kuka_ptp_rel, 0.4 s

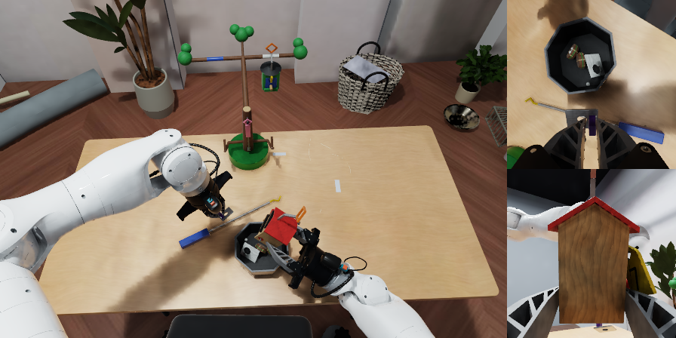R joints -87 -51 51 -84 58 -47 52, 360 -53 204, 37 81 46, 91 -42 0, 50. L joints 4 -47 7 -92 -6 -3 -68, 441 82 157, 0 -29 -96, -63 74 -22, 7. Camera 5 -15 974, 57 1 -82, 1 -100 -1

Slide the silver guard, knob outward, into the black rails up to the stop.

R: PTP_REL {A1 -2.31, A2 -2.48, A3 4.59, A4 -0.09, A5 -1.90, A6 2.46, A7 2.07}
R: GRIP(8.8)
L: PTP_REL {A1 1.02, A2 4.72, A3 -4.20, A4 -4.35, A5 -9.80, A6 0.41, A7 -0.60}
L: GRIP(0.0)
